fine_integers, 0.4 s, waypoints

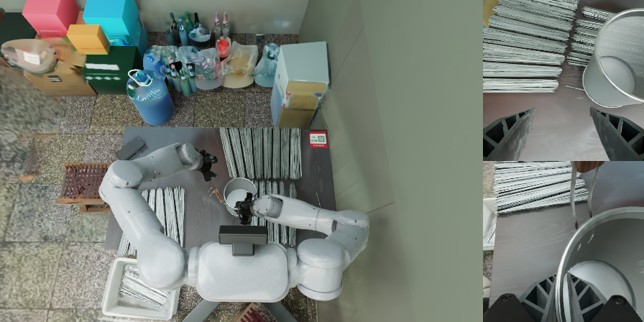R 260 30 204, 14 60 -79, 98 -20 3, 6. L 429 128 263, 11 -45 -89, -97 -24 0, 56. Camera -12 11 1540, 36 0 -93, 1 -100 1
25981,3031,20411,-20419,-16844,-7276,603,42930,12807,26275,22003,-17295,5380,5561

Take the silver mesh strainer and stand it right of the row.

30480,1988,21989,-22369,-13015,-9247,0,42981,12795,26313,22064,-17290,5363,5602
